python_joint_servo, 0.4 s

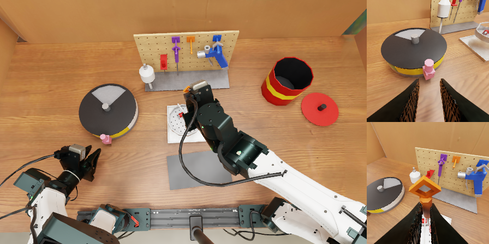R joints 45 77 51 2 19 8, 339 8 245, 84 38 -39, 41 -91 0, 13. L joints 60 71 24 -26 61 69, 223 337 99, 83 -33 -46, -35 -94 4, 32. Camera 68 26 801, 34 0 -94, -3 -100 -1
right.servo_j([0.782, 1.352, 0.896, 0.029, 0.324, 0.143])
right.gripper.move(0.013)
left.servo_j([1.039, 1.244, 0.415, -0.452, 1.070, 1.206])
left.gripper.move(0.032)

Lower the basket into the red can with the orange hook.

right.servo_j([0.760, 1.326, 0.851, 0.015, 0.327, 0.140])
right.gripper.move(0.000)
left.gripper.move(0.033)
